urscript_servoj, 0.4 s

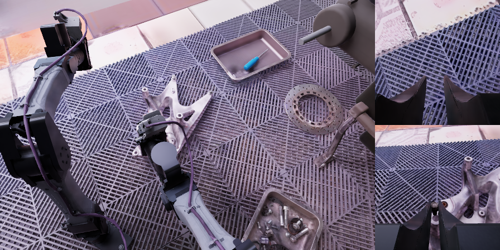R joints 59 114 73 39 -1 5, 299 263 194, 50 87 -4, 86 -50 -8, 8. L joints 40 108 92 -16 3 5, 418 593 196, 68 51 -53, 58 -82 -5, 23. Camera 76 -23 804, 43 25 -87, 50 -86 0
servoj([1.0361, 1.9876, 1.2682, 0.6842, -0.0207, 0.0849]) # right
rq_move(230) # right
servoj([0.6992, 1.8791, 1.5997, -0.2735, 0.0447, 0.0828]) # left
rq_move(187) # left

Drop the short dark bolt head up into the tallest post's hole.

servoj([1.0356, 2.0197, 1.2672, 0.6871, -0.0213, 0.0838]) # right
rq_move(255) # right
